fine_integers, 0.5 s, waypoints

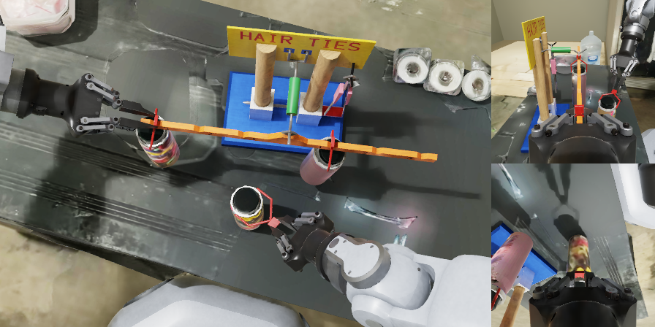R 291 -41 167, 23 49 -84, -90 43 0, 15. L 383 182 265, 14 -90 -41, -99 -16 1, 15. Camera 165 -23 1134, 21 6 -98, 26 -97 0
29137,-4083,16718,-14061,22203,4175,1513,38335,18204,26451,16538,-14052,10590,1511

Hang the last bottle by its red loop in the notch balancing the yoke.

27478,-4630,19407,-10635,25448,2422,0,38320,18208,26461,16545,-14028,10593,0
